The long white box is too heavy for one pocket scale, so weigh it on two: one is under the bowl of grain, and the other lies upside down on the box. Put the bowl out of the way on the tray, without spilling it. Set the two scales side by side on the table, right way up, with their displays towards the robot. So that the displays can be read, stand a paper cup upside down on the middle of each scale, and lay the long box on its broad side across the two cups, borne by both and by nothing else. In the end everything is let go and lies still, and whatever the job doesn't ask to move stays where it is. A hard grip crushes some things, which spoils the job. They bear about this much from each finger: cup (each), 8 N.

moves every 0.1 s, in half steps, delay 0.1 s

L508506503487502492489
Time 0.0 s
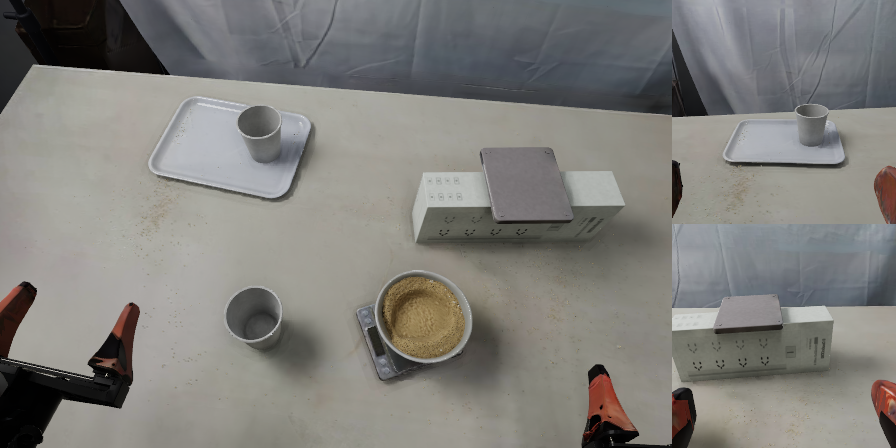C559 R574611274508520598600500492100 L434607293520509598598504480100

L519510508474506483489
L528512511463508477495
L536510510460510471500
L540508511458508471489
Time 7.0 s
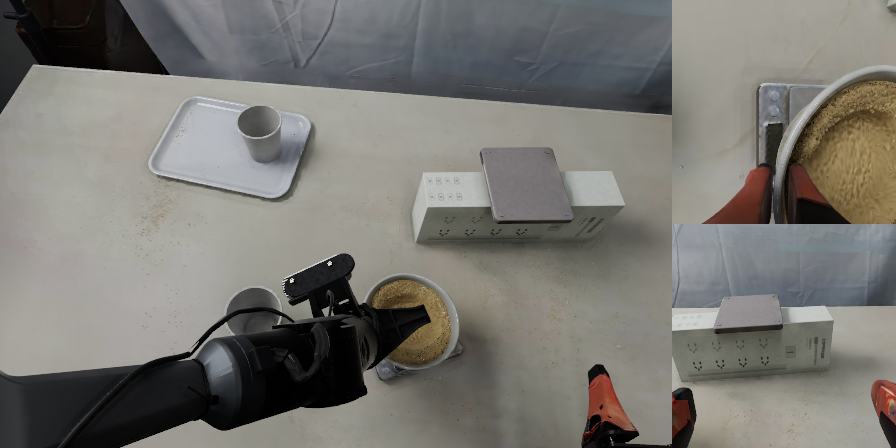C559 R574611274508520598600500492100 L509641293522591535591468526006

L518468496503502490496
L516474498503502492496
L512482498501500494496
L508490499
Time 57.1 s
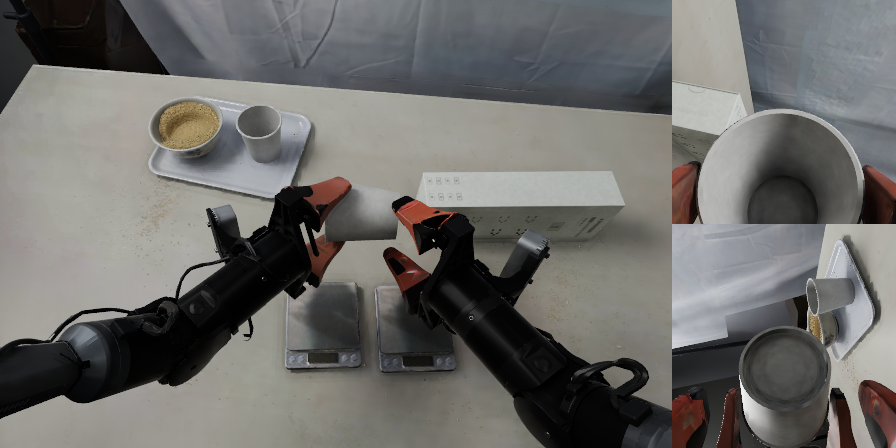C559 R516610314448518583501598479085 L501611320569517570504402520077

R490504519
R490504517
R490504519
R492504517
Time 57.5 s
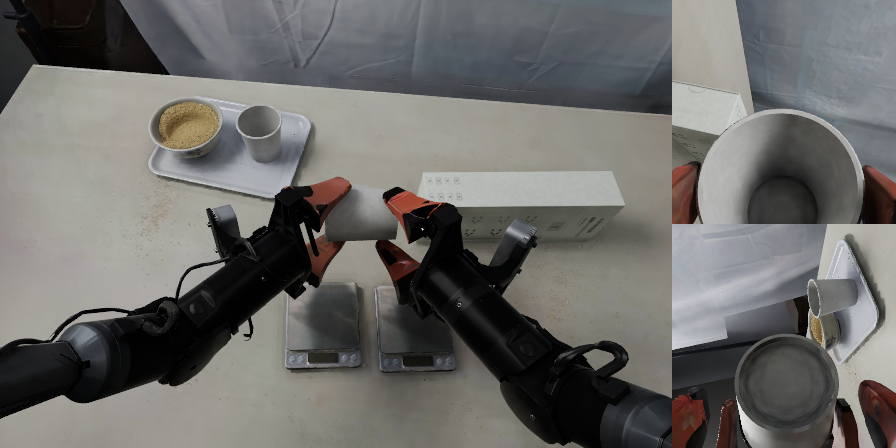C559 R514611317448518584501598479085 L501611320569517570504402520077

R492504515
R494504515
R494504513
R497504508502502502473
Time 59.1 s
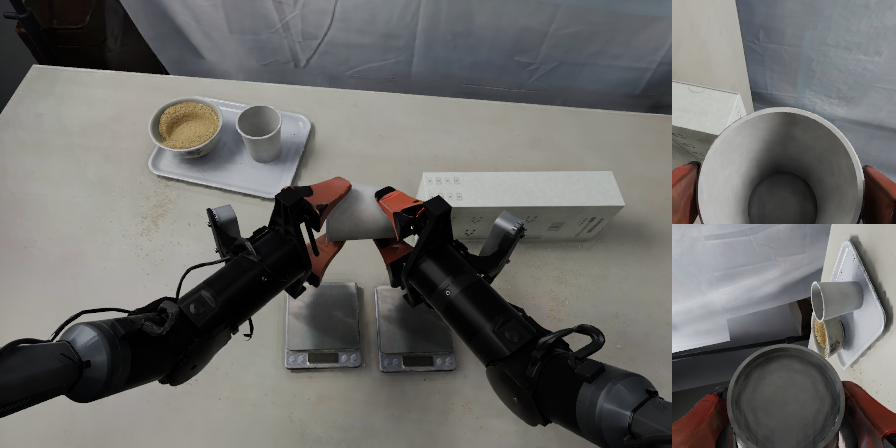C559 R512611320448516584499598481059 L501611320570517570504402520085

L498498500500500500509
hold
L496500502
hold
L469498492
L441496483
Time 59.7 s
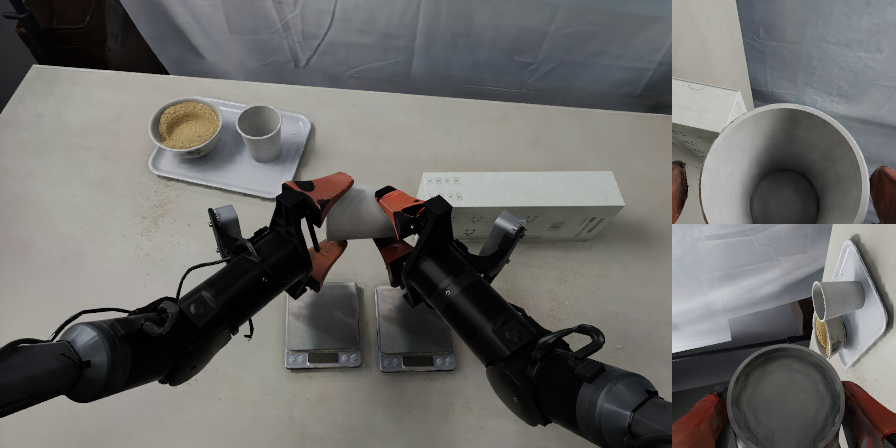C559 R512611320448516584499598481059 L500611320570517570504402520094

L439498482
R505508493502498484500 L449504495505498509500
R508514487506496469500 L457508508510496517500
R512520482510494456500 L463514523516494526500
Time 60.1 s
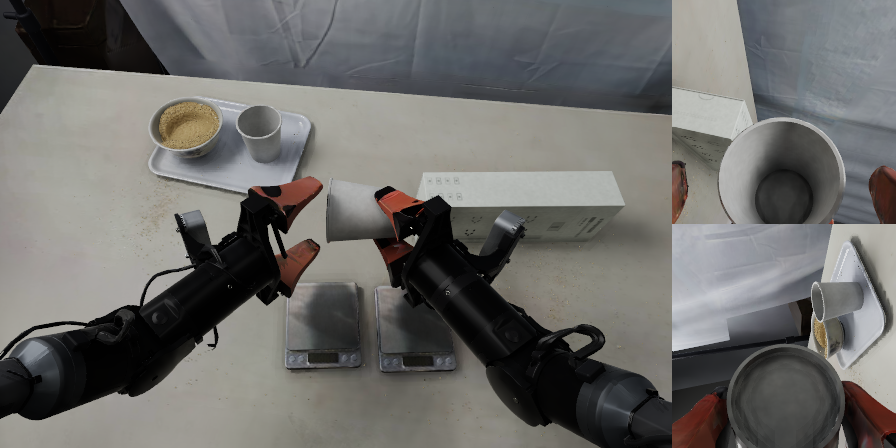C559 R512612320448517584503598482059 L492611319569517570505402518094

R514520480512492452500 L470520530519494534500
R516520480512490450500 L474524536519494538500
R516520482510490450500 L477526539517494538500
R516522480510490452500 L475528544517494538500
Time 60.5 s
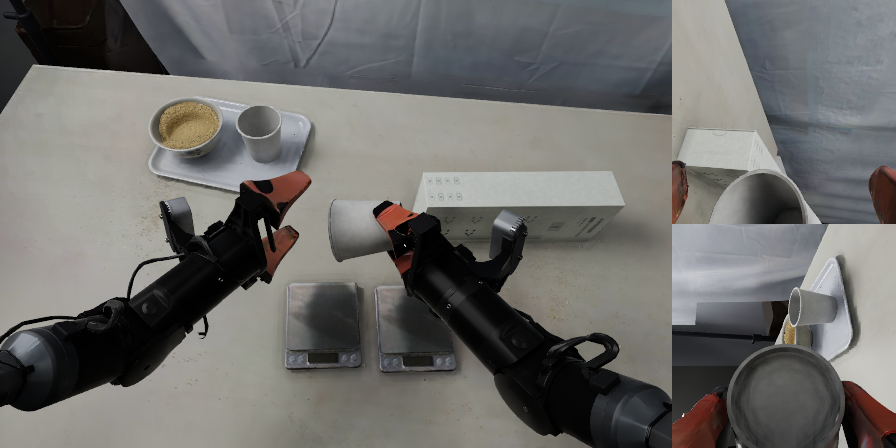C559 R514615317450526582532594490059 L487612324564520575523403506094

R516522480512488452500 L475528544515494538500
R518522480512488452500 L474528546515494538500
R518522480510486452500 L474528546515494538500
R518522480510486452500 L474528546513494539500
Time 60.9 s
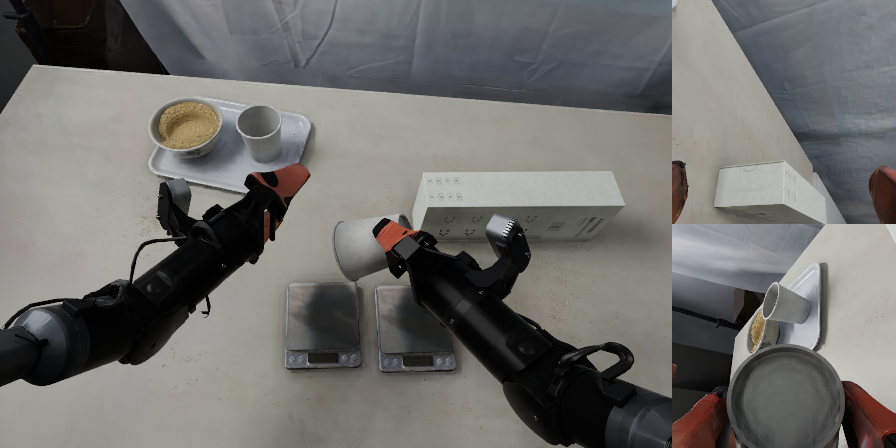C559 R516618315451532581553585498059 L484615330559524577540408498094

R518522482510486452500 L473528544513496539500
R520522481510484452500 L471528544511496539500
R520522481510484452500 L471528544511496539500
R520522481510484454500 L473528544511498539500
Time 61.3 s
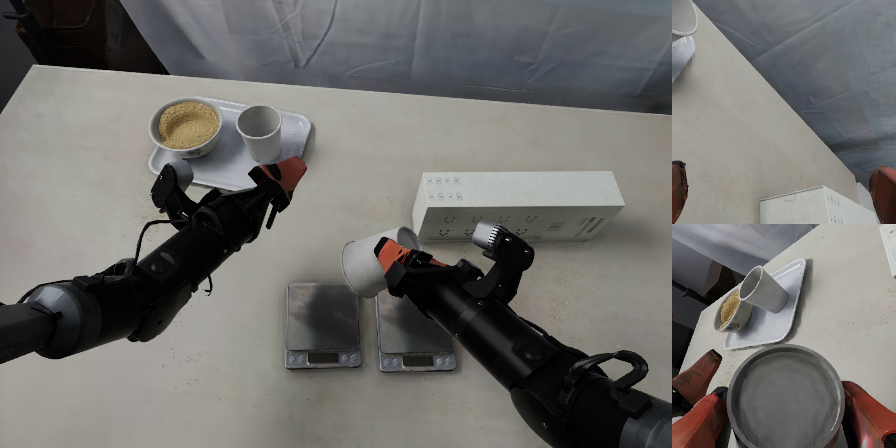C559 R518621311453541578574566511059 L480618337552529581560420490094

R520522481510482454500 L472528546511498539500
R520520481508482455500 L472528546511498539500
R522520481508482455500 L471528544509498541500
R522522481508480455500 L471528544509500541500
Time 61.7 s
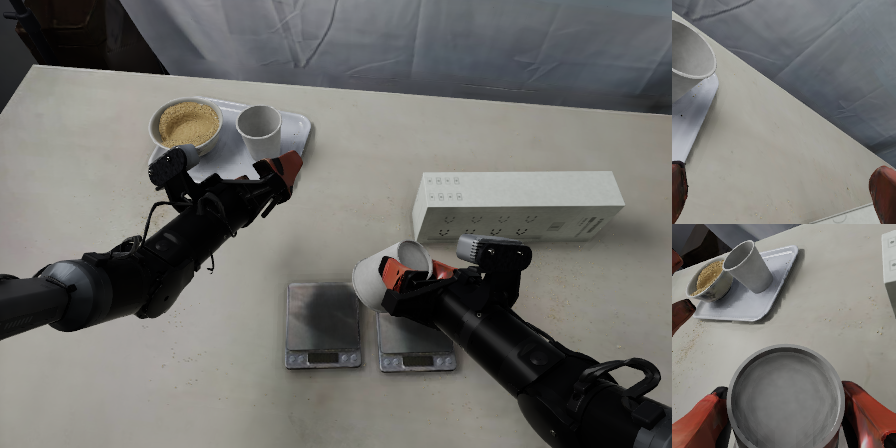C559 R519624308455547575586544524059 L477622345546532583575436484094

R521522479506480457500 L471528544509500539500
R522522481506480457500 L471528544507500539500
R519522479506478457500 L473528544507500539500
R520524481506476457500 L471528544507502539500
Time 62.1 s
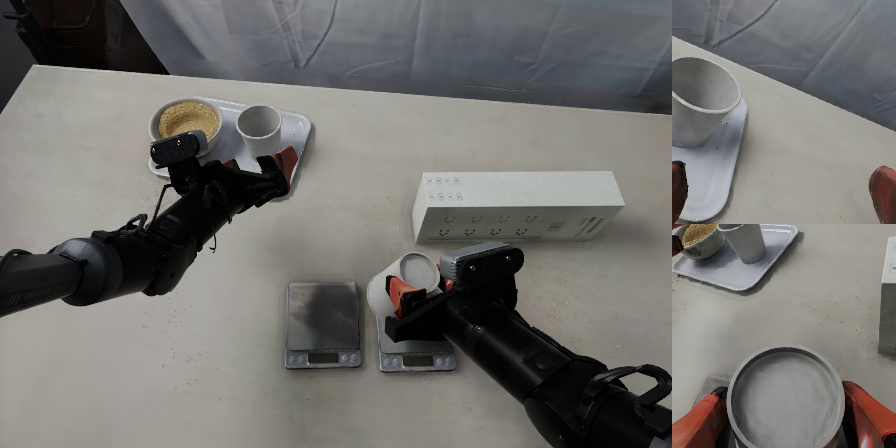C559 R521628306457554572590521538059 L473625352540536584587455478094

R520524481505476457500 L471528544507502537500
R516528486504482467500 L469528542507502537500
R515532488503486475500 L471528542505504540500
R511524493500494488500 L480522529501502526500
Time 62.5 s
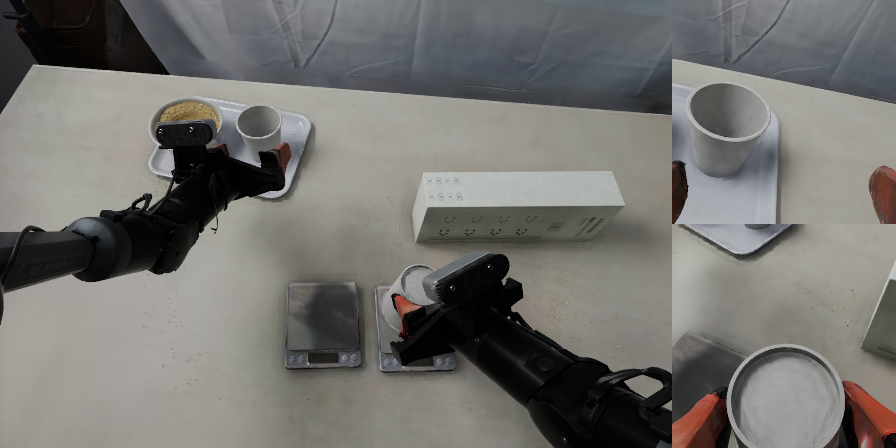C559 R523631303459560569587504548059 L470628358535538585593473474094

R509526495 L479520527501500524500
R506526499 L481520525501500522500
R506528499 L479520525503502524500
R504518501 L484516518500500516500
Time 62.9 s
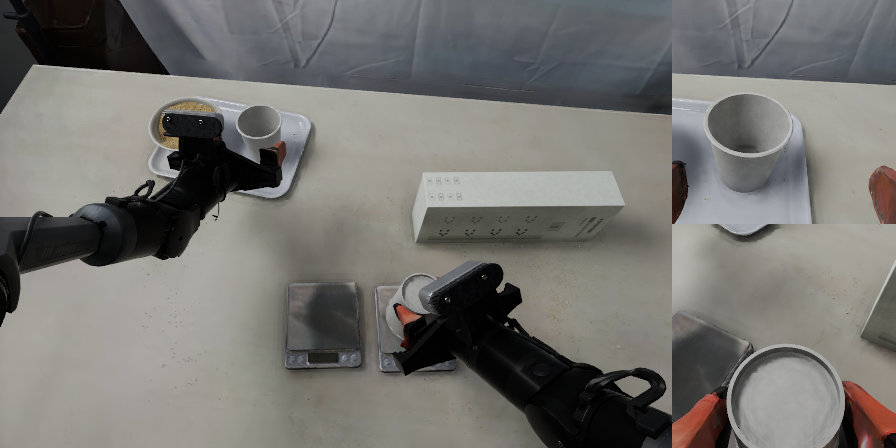C559 R524636302460562568586500550059 L468630363531541586595489471094

R504516501 L486516516500500512500
R504514501 L486514514500500512500
R504518499 L484516516500500512500
R504518499 L486516516498500514500
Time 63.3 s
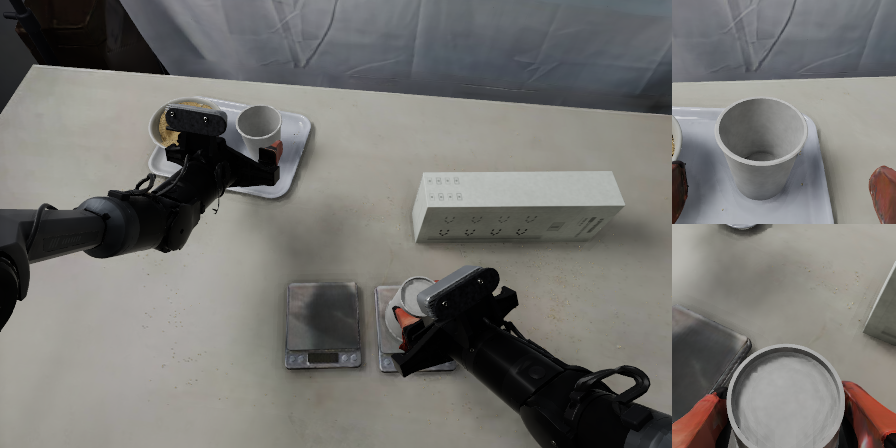C559 R524638303460561568586500550059 L466631365530541586595495470094

R504518499 L486516516498500514500
R504516499 L488514514498500512500
R504510499 L489512507499498506500
R504506499 L490510503
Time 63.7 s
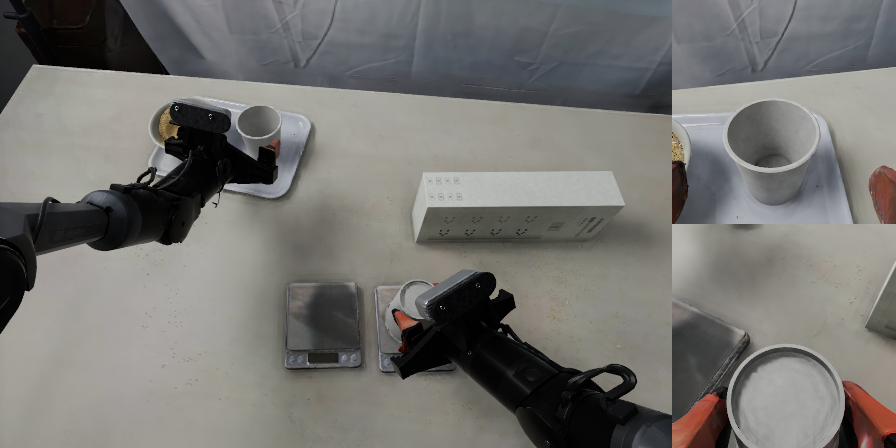C559 R524640303460561568586500551059 L465632367528542586595503468094

R504504499 L492508501
R504502499 L492508501
R506502499 L492508501
R506502497 L494506501
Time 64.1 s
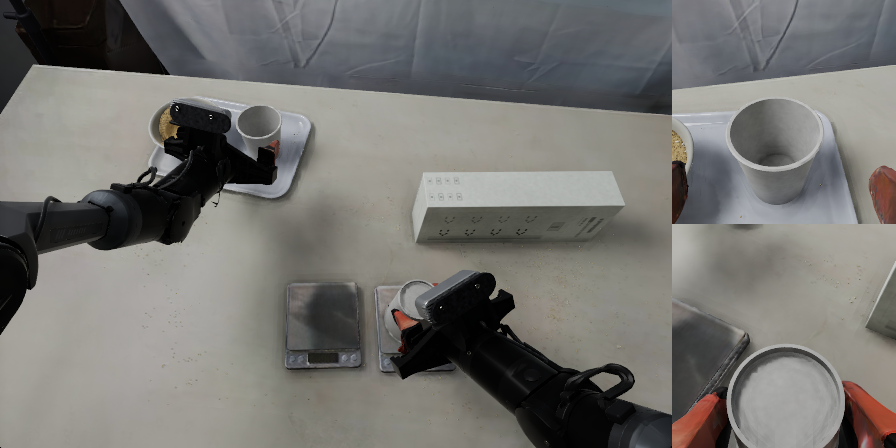C559 R524640303460561568586500551059 L465633367528543586595503468094

R504502499 L496504501
R504502499
R504502499
R504502499
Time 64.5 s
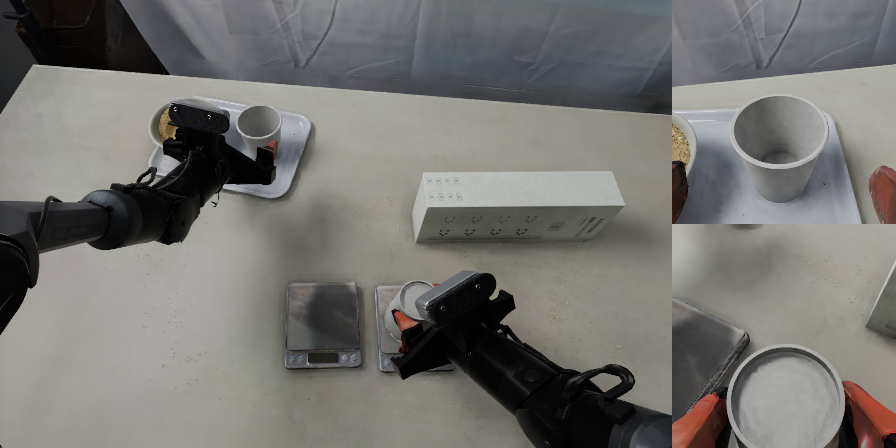C559 R524641302460561568586500550059 L464633368527543586595502469094

hold
hold
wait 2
R500502500500500500525 L507512523
R500502500500500500525 L516522548
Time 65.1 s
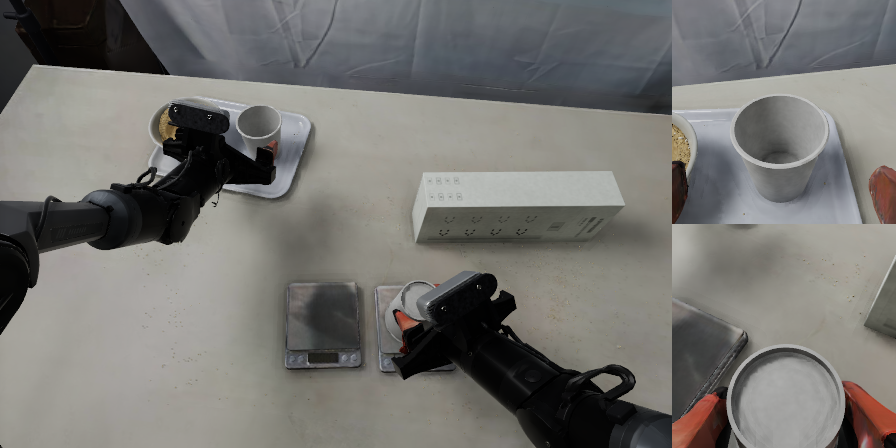C559 R525641302460561568587500550071 L465634368527543586595502469094

R505472489500500500513 L517524556
R511444478 L517522552
R515436474 L514516543
R512444480497508510500 L513516541
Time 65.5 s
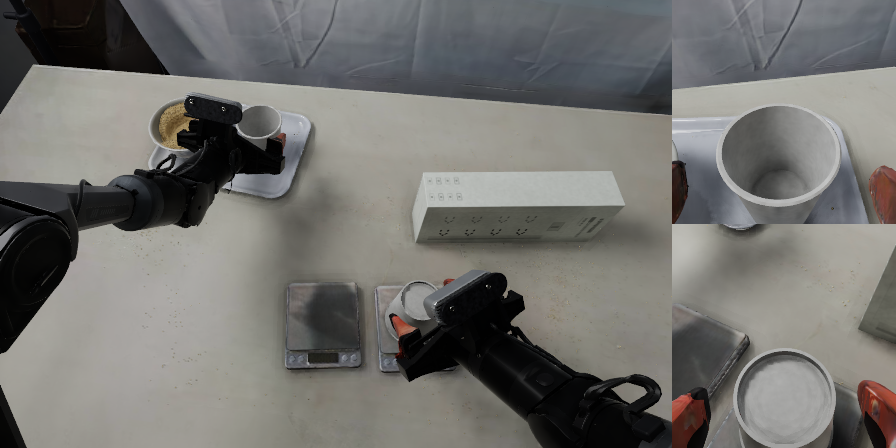C559 R526635301460561569587500550084 L467638376527543586595502469094

R508454487495516521500 L514516543
R504458498494522531500 L513512535
R502460502492524535500 L507508523
R501462504493524537500 L504502512500500500481
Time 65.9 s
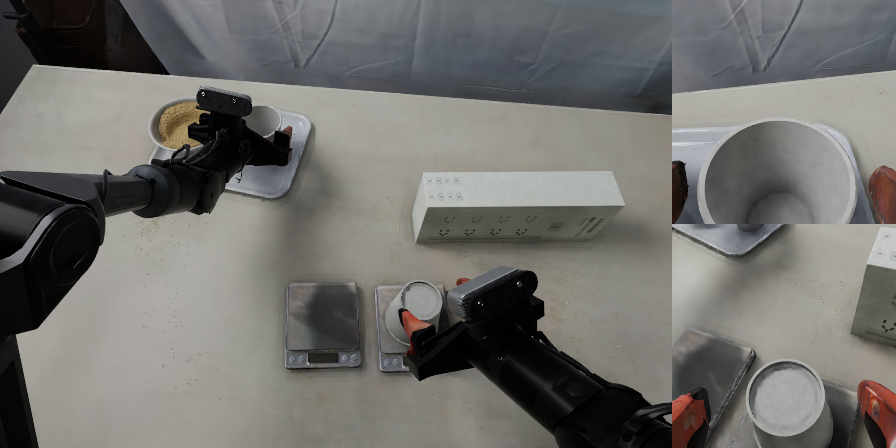C559 R527627299460557572591514540084 L469642383527543586595502469094

R501462504493524537500 L503498506500500500481
R499460506495522539500 L502496504500500500491
R499458506495522539500 L502496502
R499456508495522541500 L502490502
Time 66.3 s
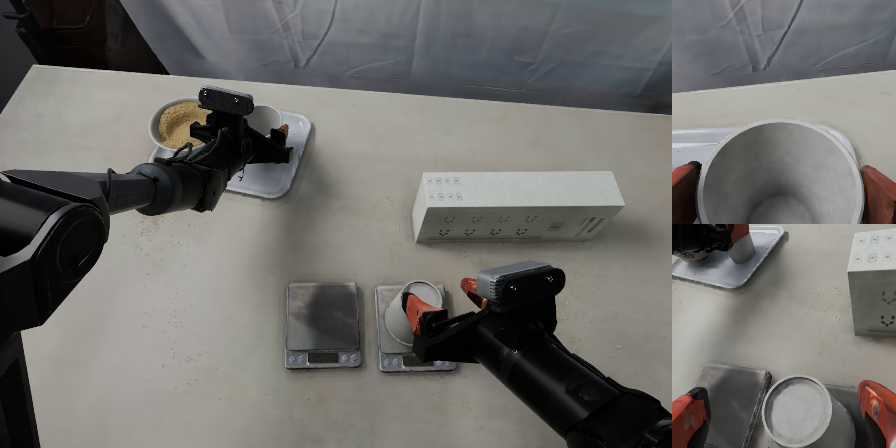C559 R528622300459552575590535526084 L469642383527544586595502469077

R499454508497520541500 L502484502
R497452510497520541500 L502468502
R497450510497520543500 L502452502
R497450510497518541500 L502434502
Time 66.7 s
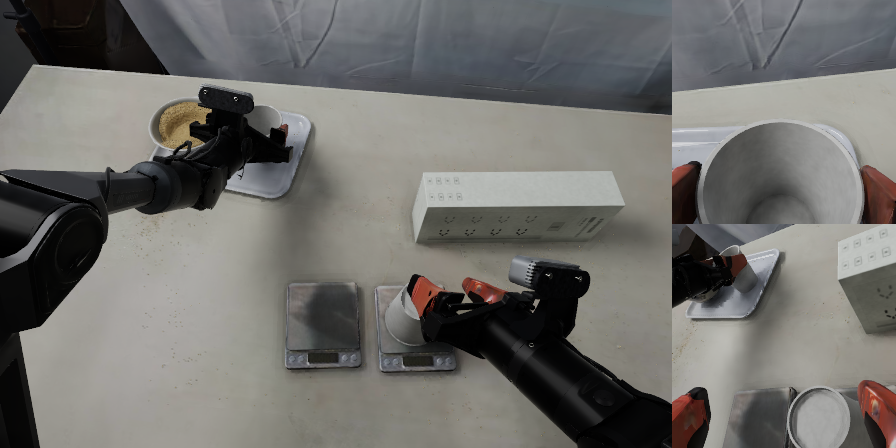C559 R529617301458547578583554513084 L469640383526545585595502469077

R496446513497518543500 L502426502
R495456511502512530500 L502446502
R493466507504506516500 L502466500
R495476505507502507500 L500482500
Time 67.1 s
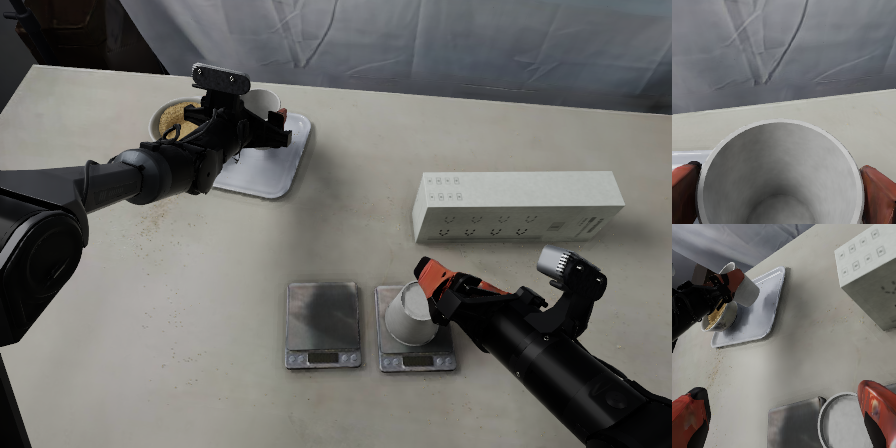C559 R529613302458542580574567503084 L469633383526544586595502470077

R493480505506500503500 L500488500
R492480503506498501500 L502486500
R492482503506496501500 L502486500
R492484503506496501500 L502488500
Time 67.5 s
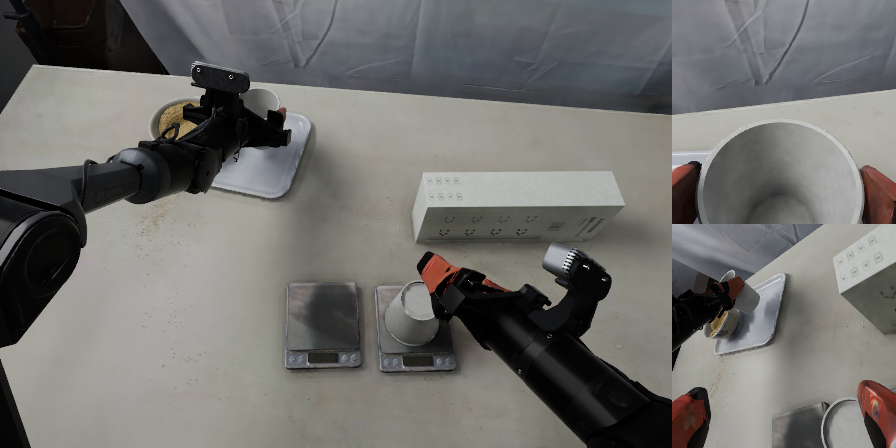C559 R529612302459541581573568503084 L469632383526544586595502470077

R494490501 L502492500
R496492501 L502496500
R498496500
hold
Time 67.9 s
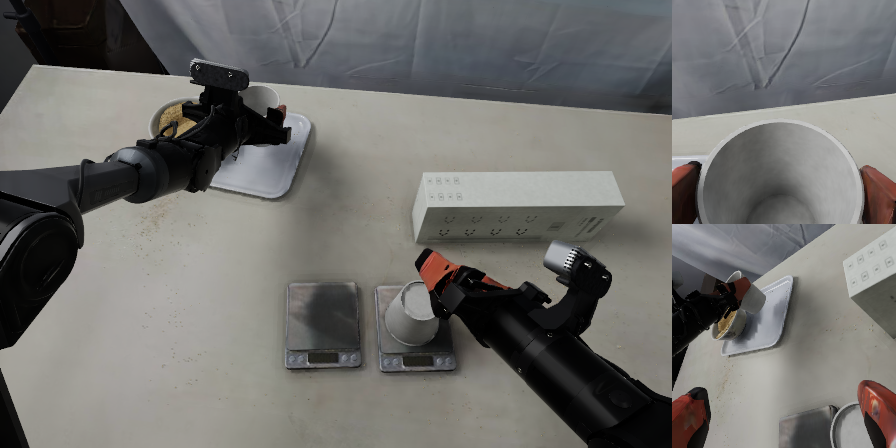C559 R529611302457539581572569505084 L469631383526544586595502469077

hold
hold
R494498501496506515500 L511494478498498484500
R488496504492510531500 L523488457494494471500
R486496504490514544500 L531482442491492459500
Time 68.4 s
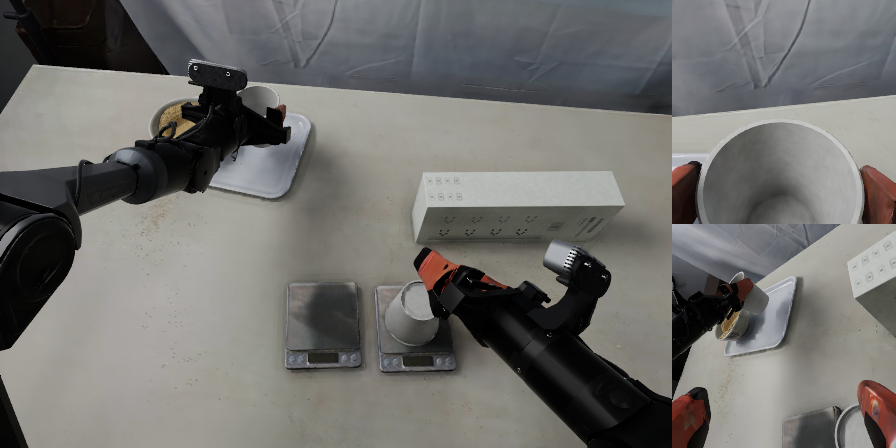C559 R528610302456538582570571505084 L469631382527544586596498471077

R486502504484514550500 L540480434492492455500
R484508502484512548500 L542480434492492453500
R484512500482510549500 L540480434492494453500
R484512500482508549500 L538480435490494451500
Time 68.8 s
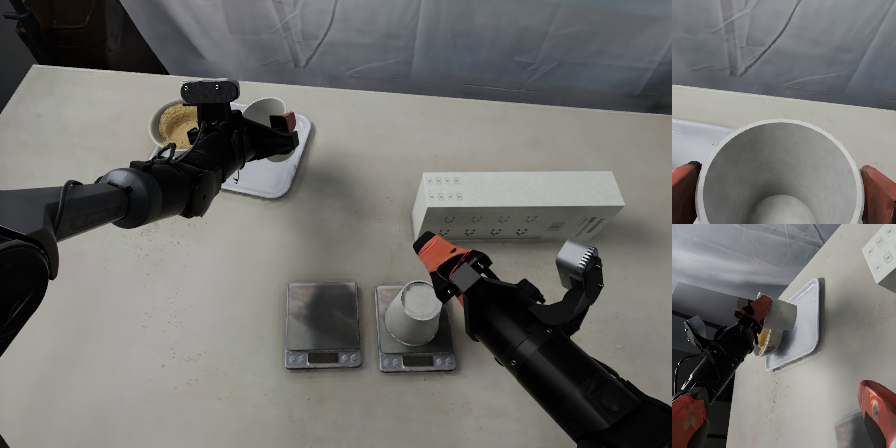C559 R525607304453528584545589495084 L475627370533541585593471477077

R484510500482508549500 L538480435490494451500
R484510500482506549500 L540480434488494451500
R484510500482506547500 L540480432488496453500
R486510500482504547500 L538480433488496453500
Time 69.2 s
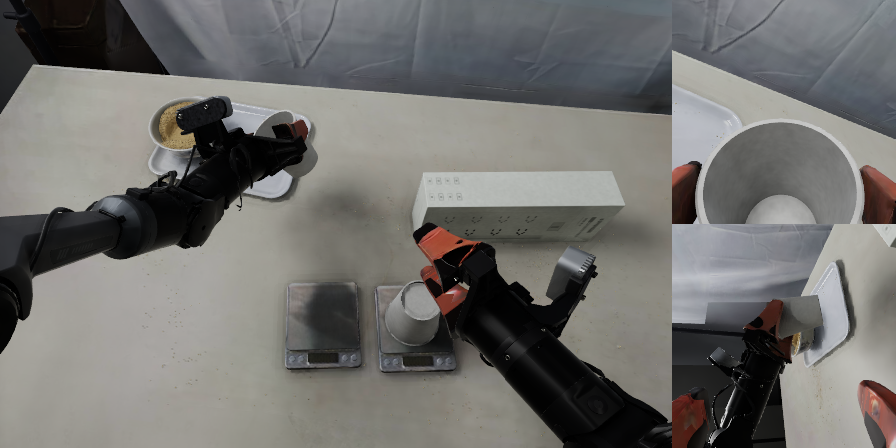C559 R523606304450522584522597488084 L480624361539538584584449484077

R486510500482504547500 L536480435488496451500
R490512497486502532500 L534480435486498451500
R496512497490502517500 L534480435486498451500
R500514498493500505500 L536480435484500452500
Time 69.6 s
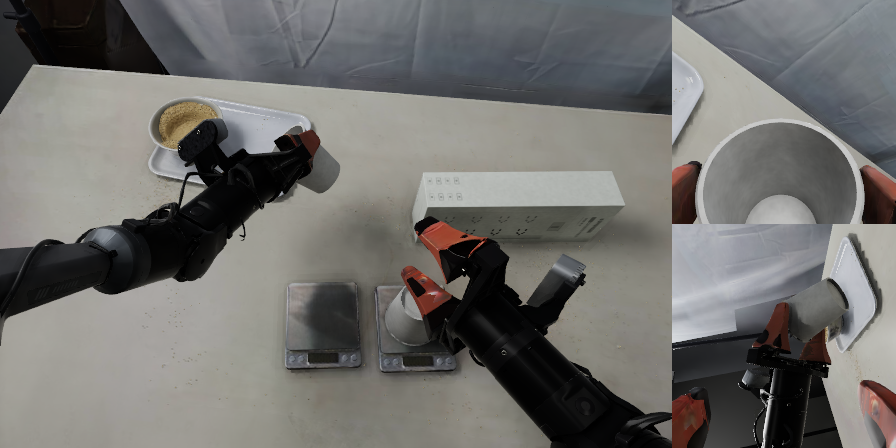C559 R520606305447515584499598482084 L485620350547533582568428491077

R504518498494500501500 L536480433484502454500
R504518498494502499500 L534482435482502454500
R504518498494502499500 L534482435482504454500
R504514499 L534482435482504454500
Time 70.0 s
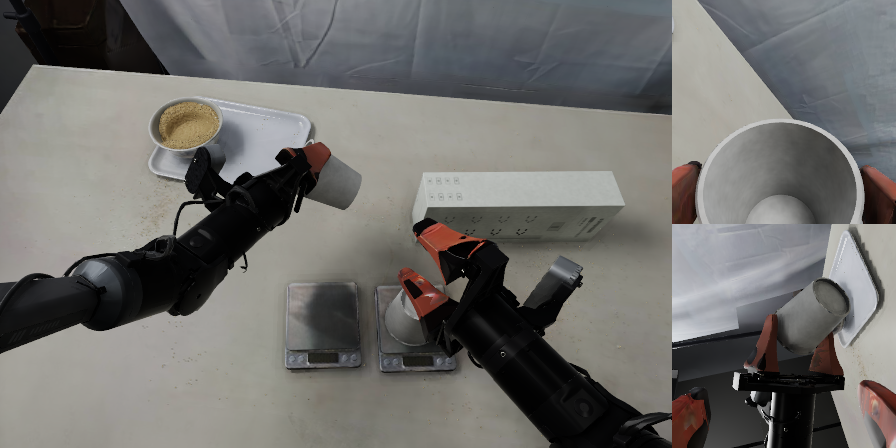C559 R520606304446515583498598481084 L491617340555528579547412499077

R504512499 L534482435480504454500
R502508500 L523488457488504469500
R502506500 L519490461486504474500
L517490461489504475500
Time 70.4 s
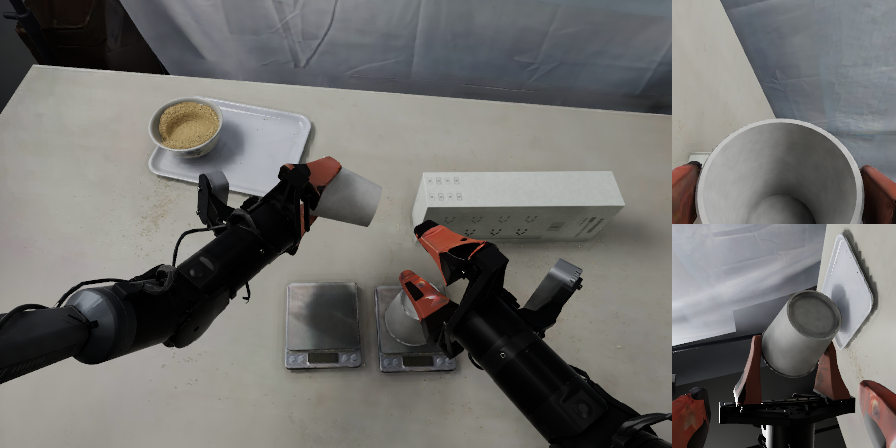C559 R520607304447516583497598480084 L496614331562523575526404508077

L519490459488504473500
L514494470491504481500
L511494476492502485500
L509494479492502487500
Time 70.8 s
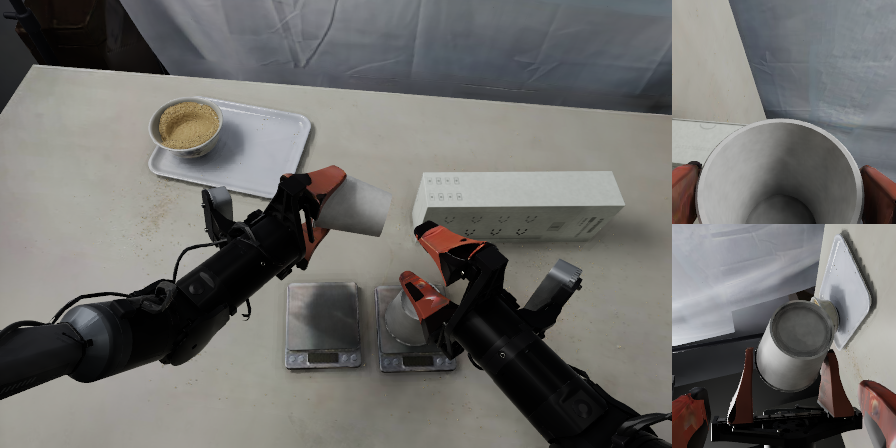C559 R520607304447517583498598479084 L498612326566520573515402513077

L509496479494504487500
L508498481494502487500
L509498479494502489500
L509496479494504489500
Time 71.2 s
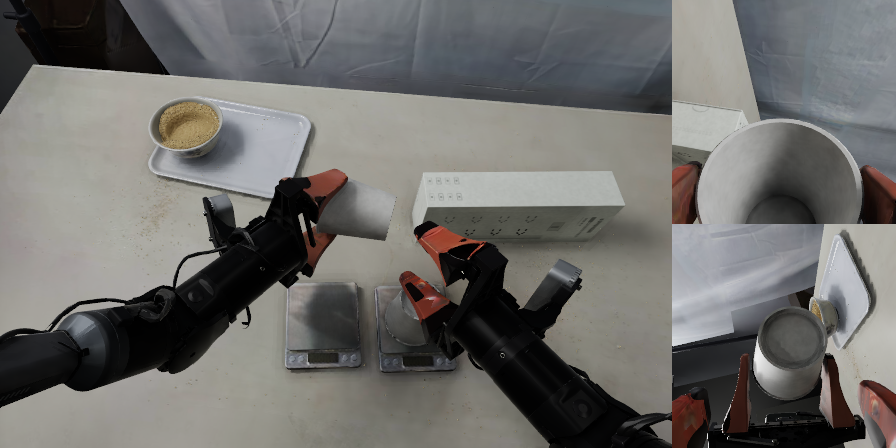C559 R520608304447517583498598479084 L500611323568518571508402518077

L510496481494504489500
L506498485497502492500
L505500489
L503502492
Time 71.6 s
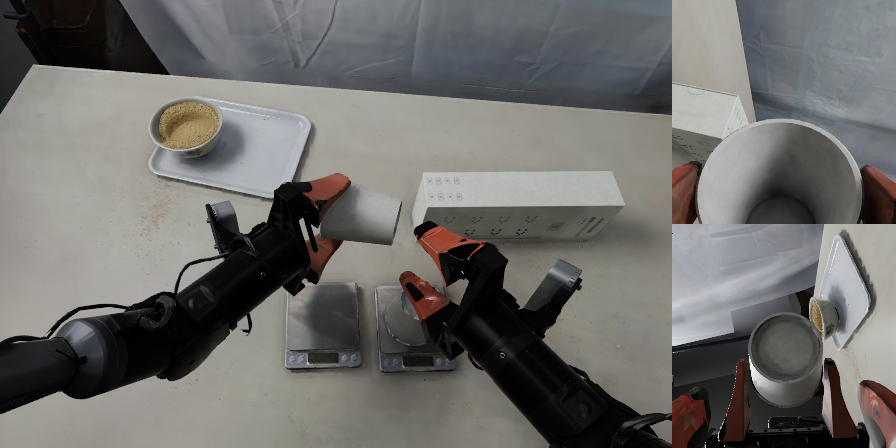C559 R520608304447517583498598479084 L501611321570517570504402520077

L501502494
L501502494
L499502496
hold
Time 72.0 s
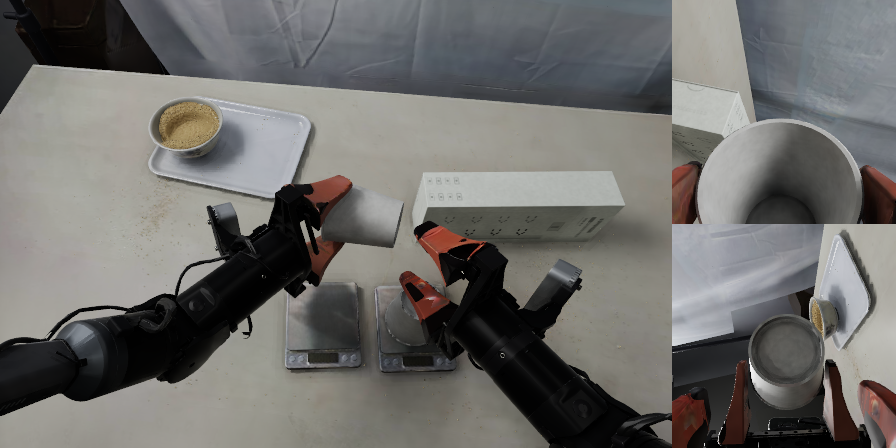C559 R520608304447517583498598479084 L501611320570517569504402520077

hold
hold
hold
R488504520
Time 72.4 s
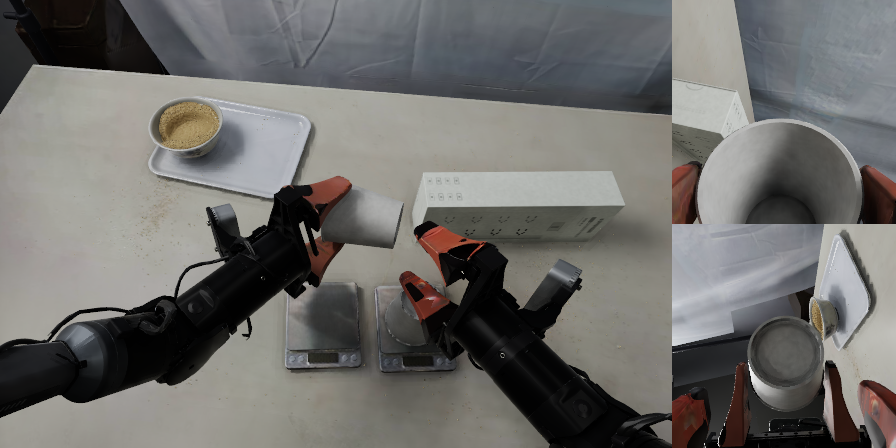C559 R520608304447517583498598479084 L501611320570516570503402520077

R479508537
R478502535
R476490535506500503500
R476486533506498503500
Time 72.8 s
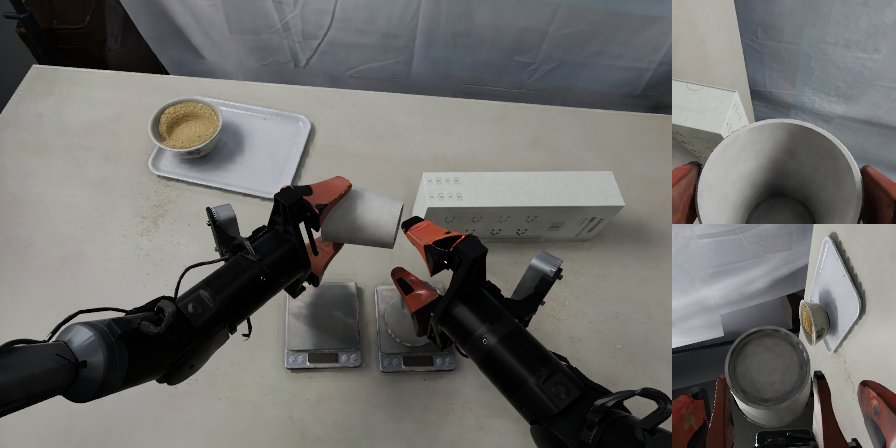C559 R518611308448520583500597476084 L501611320570516570503402520077

R478486533506498503500
R483486524506500503500
R487486522507500505500
R489486522507500505500
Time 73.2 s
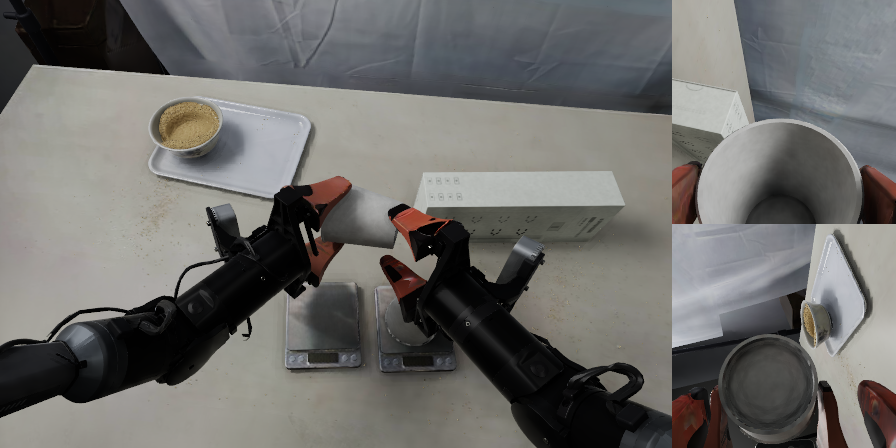C559 R515612312447520583500597477084 L501611320570516570503402520077

R486484520505500505500
R487484522505500505500
R488486520504500503500
R490488517
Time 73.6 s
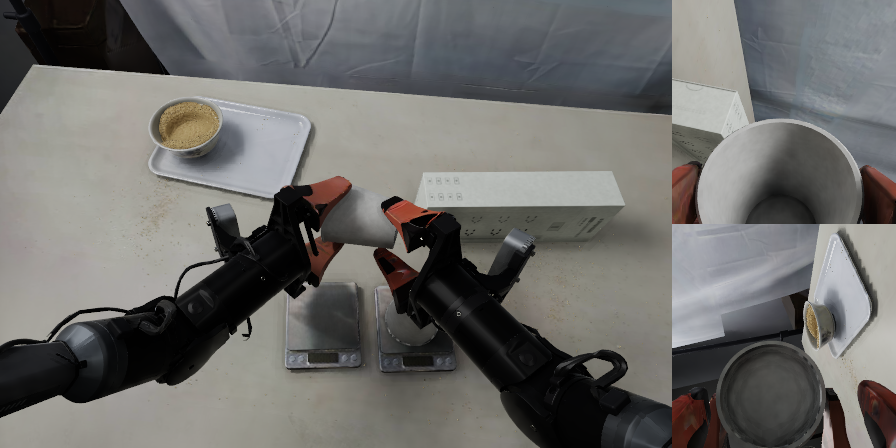C559 R513612315447519583500597477084 L501611320570516570503402520077

R492488515
R495488511504500503474
R497488508504500503474
R497486506504500503487
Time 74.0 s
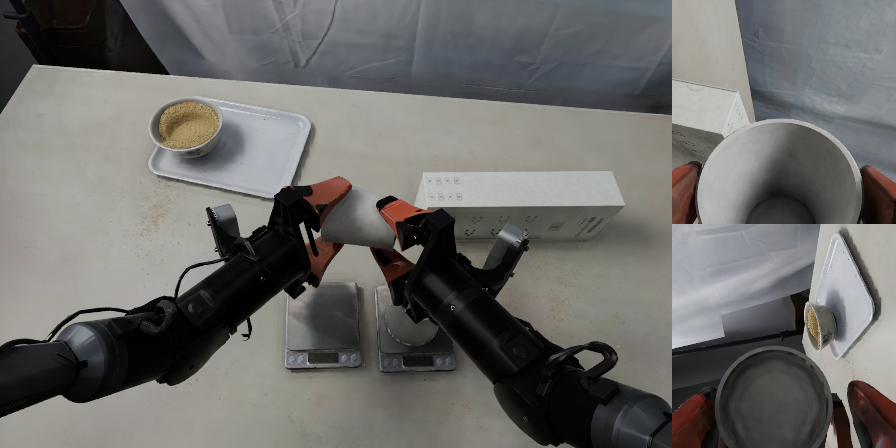C559 R512611316447518583499598478060 L501612320570517569504402520077

R499492504 L502494502
R499492504 L502494502
R499492504 L502494502
R499492504 L502494502
R498492502 L502496500
R498494502 L502496500
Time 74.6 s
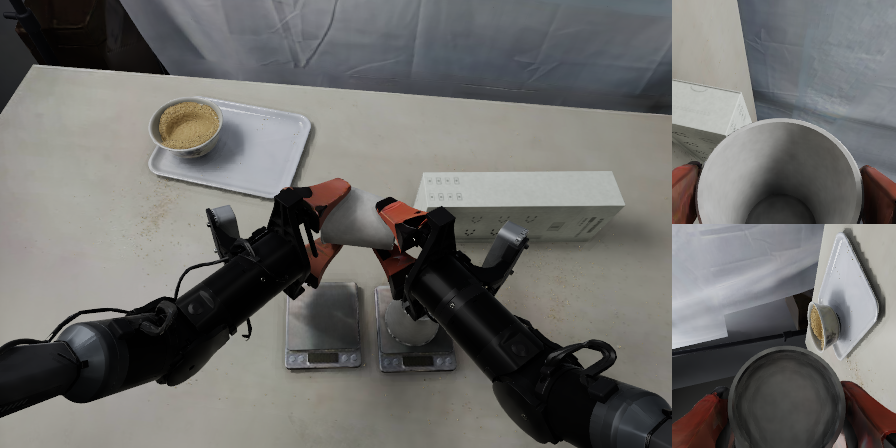C559 R512611317447518583499598479059 L501611320570517570504402520077

R498494500
R498494500
R498496500
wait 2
L500500500500500500518
L500500500500500500518
L500500500500500500509
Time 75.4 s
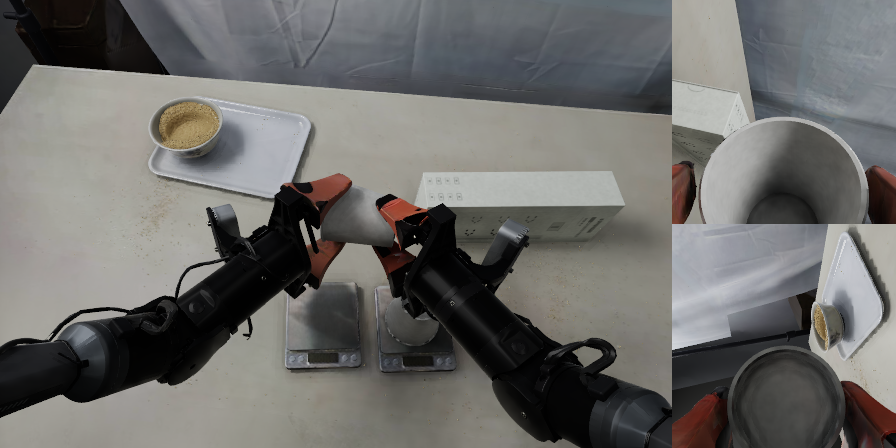C559 R512610317447516583498598480059 L501611320570517570503402520094

R502504498
R502504498
R502504498
R502504498 L469500494
R502504498 L440498486
R502504498 L438500486
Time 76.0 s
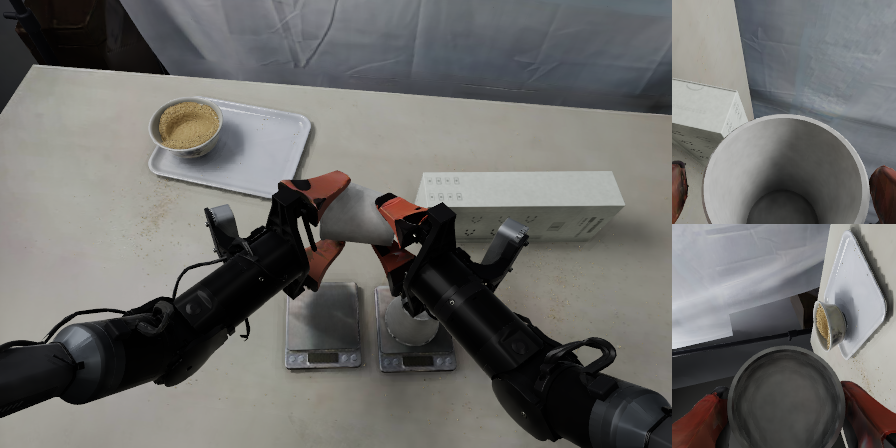C559 R512610317447516583498598480059 L497610319570516570503402520094

R495510495502496484500 L444506489505502509500
R489516489504492469500 L448506491512504517500
R484520488506488457500 L451508492517504524500
R480518488510486454500 L457510492522506527500
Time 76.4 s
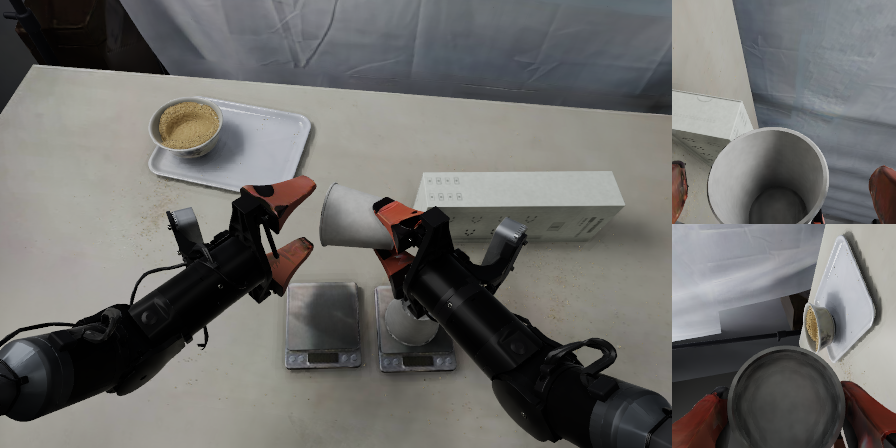C559 R511613316447522582511598481059 L489609318570516569508401514094

R480514488512484454500 L461512493522506529500
R480512488512482454500 L461514493522506531500
R480512488510482454500 L461512493522506531500
R480514488510480454500 L459514493522504531500
